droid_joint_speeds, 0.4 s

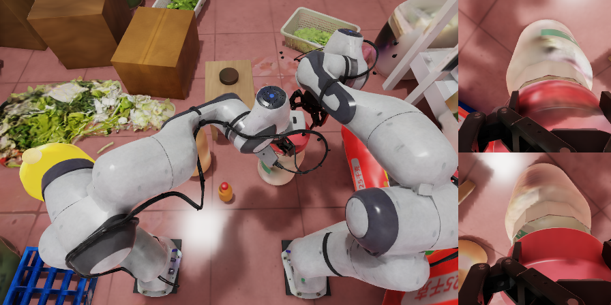R joints 21 -13 -20 -122 6 100 -134, 441 -260 340, -18 18 -97, -72 -69 0, 88. L joints -34 -7 -19 -123 -2 131 -8, 346 -162 329, 15 -19 -97, 71 70 -3, 88. Camera -83 -12 1107, 46 2 -89, 1 -100 -2

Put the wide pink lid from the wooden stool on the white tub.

[0.00, -0.01, -0.01, -0.01, 0.00, 0.01, 0.01, 0.00, 0.00, 0.00, 0.00, 0.00, 0.00, 0.00, 0.00, 0.00]
